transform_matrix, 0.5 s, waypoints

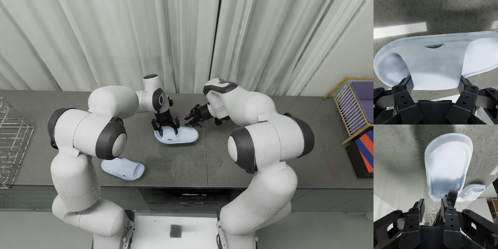R 474 -59 179, 0 75 -66, -100 3 3, 28. L 431 39 125, -38 -21 -90, -2 -97 24, 68. Camera -149 -36 1182, 51 -2 -86, -1 -100 1
right matrix: -0.044 -0.999 -0.003 0.474 -0.657 0.027 0.754 -0.059 -0.753 0.035 -0.657 0.179; gripper: 0.028
left matrix: 0.925 -0.018 -0.381 0.431 -0.106 -0.972 -0.212 0.039 -0.366 0.236 -0.900 0.125; gripper: 0.068

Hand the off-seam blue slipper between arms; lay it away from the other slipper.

right matrix: -0.045 -0.999 0.014 0.481 -0.667 0.040 0.744 -0.058 -0.744 0.024 -0.668 0.173
left matrix: 0.926 0.001 -0.378 0.429 -0.095 -0.968 -0.234 0.039 -0.366 0.253 -0.896 0.134; gripper: 0.028
